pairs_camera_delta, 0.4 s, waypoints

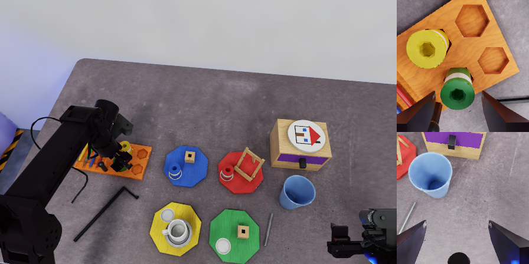R 329 208 551, 0 -8 100, 100 -2 0, 69. L -252 90 788, 3 49 87, 76 55 -34, 50. Camera 782, -1 -51 -86

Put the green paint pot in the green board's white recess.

R: position x=+0 y=+1 z=+1 rotation rx=+0.0 ry=+0.1 rz=+0.0 grip=+1 | L: position x=+0 y=+8 z=+18 rotation rx=+0.3 ry=-0.3 rz=+0.0 grip=-24
